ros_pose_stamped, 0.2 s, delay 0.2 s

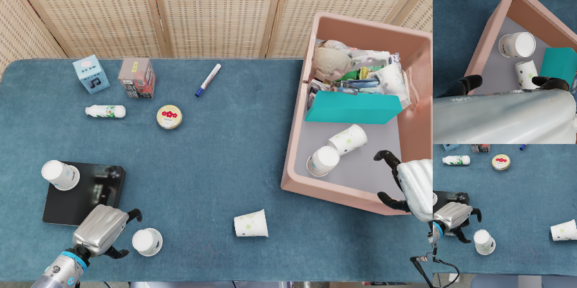R 397 -359 260, 36 28 -89, 89 18 42, 67, tips -1 88 128, -10 142 143, -21 77 98, -34 85 78, -49 82 69. L 284 180 114, -12 -36 -93, 95 -31 0, 66, tips -11 83 131, 0 139 143, 12 80 93, 28 85 80, 45 83 72. Camera 236 -16 855, 36 0 -93, 1 -100 1
right_pose: {position: {x: 0.3965, y: -0.3594, z: 0.2602}, orientation: {x: 0.597, y: 0.766, z: 0.229, w: 0.058}}
right_gripper: {position: 0.0665}
right_thumb: {thumb_x: -0.0007, thumb_y: 0.0876, thumb_z: 0.1281}
right_index: {index_x: -0.0101, index_y: 0.1425, index_z: 0.1429}
right_middle: {middle_x: -0.0209, middle_y: 0.0775, middle_z: 0.0984}
right_ring: {ring_x: -0.0338, ring_y: 0.0849, ring_z: 0.0782}
right_little: {little_x: -0.0495, little_y: 0.0821, little_z: 0.0685}
left_pose: {position: {x: 0.2843, y: 0.1800, z: 0.1141}, orientation: {x: 0.795, y: 0.575, z: -0.154, w: 0.113}}
left_gripper: {position: 0.0665}
left_thumb: {thumb_x: -0.0113, thumb_y: 0.0825, thumb_z: 0.1312}
left_index: {index_x: 0.0000, index_y: 0.1394, index_z: 0.1428}
left_middle: {middle_x: 0.0122, middle_y: 0.0804, middle_z: 0.0931}
left_ring: {ring_x: 0.0278, ring_y: 0.0854, ring_z: 0.0799}
left_little: {little_x: 0.0446, little_y: 0.0832, little_z: 0.0717}

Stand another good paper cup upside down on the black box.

right_pose: {position: {x: 0.3967, y: -0.3593, z: 0.2603}, orientation: {x: 0.597, y: 0.766, z: 0.229, w: 0.059}}
right_gripper: {position: 0.0743}
right_thumb: {thumb_x: -0.0006, thumb_y: 0.0883, thumb_z: 0.1274}
right_index: {index_x: -0.0101, index_y: 0.1423, index_z: 0.1429}
right_middle: {middle_x: -0.0209, middle_y: 0.0775, middle_z: 0.0983}
left_pose: {position: {x: 0.2783, y: 0.1661, z: 0.0858}, orientation: {x: 0.795, y: 0.576, z: -0.154, w: 0.113}}
left_gripper: {position: 0.0741}
left_thumb: {thumb_x: -0.0113, thumb_y: 0.0827, thumb_z: 0.1310}
left_index: {index_x: 0.0000, index_y: 0.1390, index_z: 0.1428}
